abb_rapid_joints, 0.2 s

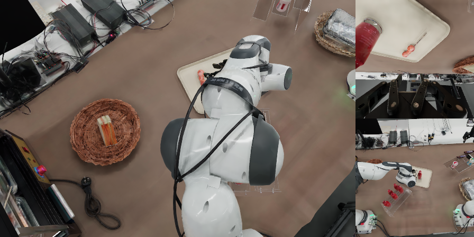R joints -20 31 -40 -114 91 120 54, 485 -479 152, 76 9 -64, -12 99 0, 54. Camera 147 10 1018, 28 -26 -92, -66 -75 0
MoveAbsJ [-20.4,30.7,-40.2,-113.6,90.6,120.1,54.4], vmax, fine, tool0;
g_MoveTo 53.9;

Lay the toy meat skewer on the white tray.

MoveAbsJ [-20.6,31.4,-40.1,-112.9,90.7,120.0,54.4], vmax, fine, tool0;
g_MoveTo 54.3;
